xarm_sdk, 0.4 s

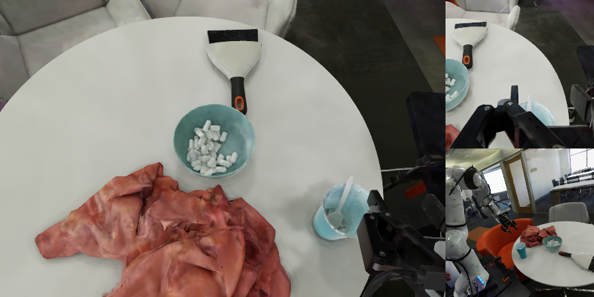R 392 45 261, 0 -86 -50, -100 0 -1, 62. Camera 599 162 606, 3 -45 -89, -100 -7 0
arm.set_servo_cartesian([391.9, 45.3, 260.7, -179.4, -59.8, -90.5])
arm.set_gripper_position(599)

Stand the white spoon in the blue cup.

arm.set_servo_cartesian([391.5, 45.6, 259.1, -179.9, -59.6, -90.2])
arm.set_gripper_position(602)
